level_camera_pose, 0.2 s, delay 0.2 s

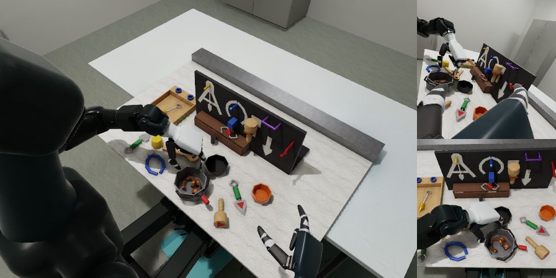R 185 684 310, -33 5 94, 87 -36 32, 95, tips -2 28 199, 4 137 199, -12 80 139, -35 88 135, -57 99 133. L -62 840 562, -8 92 -38, 99 13 9, 62, tips -18 65 176, -8 177 172, 5 111 123, 28 117 119, 51 127 115. Camera 942, 0 77 63, 100 0 0
R546671328467505594587464532095t500500500i500500500m500500500r500500500l500500500 L484710391492592462599513509062t500500500i500500500m500500500r500500500l500500500

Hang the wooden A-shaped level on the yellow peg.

L484710407490594468598515512043t501509505i501493501
